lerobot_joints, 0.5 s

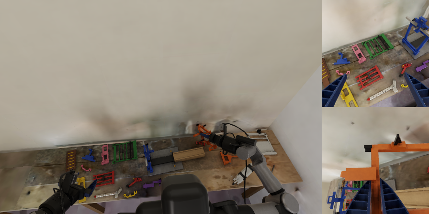R joints -9 -75 -9 -111 -107 44 -63, 476 -250 246, 68 59 -42, 6 -63 -78, 14. L joints 48 57 92 -123 -57 -80 -65, 241 421 335, 75 -29 -60, -38 -93 -2, 102. Camera -65 41 1203, 65 -4 -76, -9 -100 -3
{"right_j1.pos": -8.7, "right_j2.pos": -75.0, "right_j3.pos": -8.8, "right_j4.pos": -110.8, "right_j5.pos": -107.4, "right_j6.pos": 43.6, "right_j7.pos": -63.0, "right_grip.pos": 14, "left_j1.pos": 48.0, "left_j2.pos": 57.2, "left_j3.pos": 92.4, "left_j4.pos": -123.4, "left_j5.pos": -57.5, "left_j6.pos": -80.2, "left_j7.pos": -65.1, "left_grip.pos": 100}

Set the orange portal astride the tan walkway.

{"right_j1.pos": -6.4, "right_j2.pos": -59.8, "right_j3.pos": 1.1, "right_j4.pos": -126.8, "right_j5.pos": -100.2, "right_j6.pos": 27.6, "right_j7.pos": -48.2, "right_grip.pos": 0, "left_j1.pos": 48.0, "left_j2.pos": 57.2, "left_j3.pos": 92.4, "left_j4.pos": -123.4, "left_j5.pos": -57.5, "left_j6.pos": -80.2, "left_j7.pos": -65.1, "left_grip.pos": 100}
